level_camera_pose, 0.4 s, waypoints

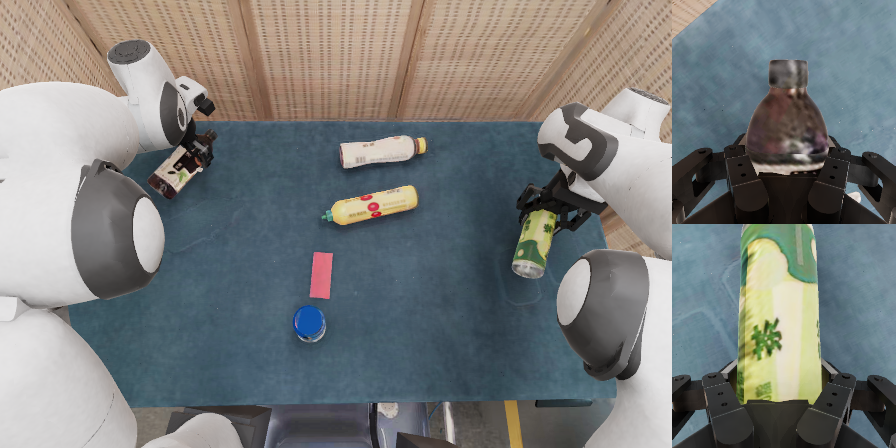R 476 810 328, -18 92 -35, -91 -2 41, 55. L -323 812 504, 2 100 2, 82 0 -57, 54. Camera 888, 2 93 38, 100 -2 0
R619703332482592465409498541055 L419703376502600502582500443054

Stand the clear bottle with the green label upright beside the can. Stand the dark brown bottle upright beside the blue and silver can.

R619699330483591462409500541016 L419700373500600500582500443014
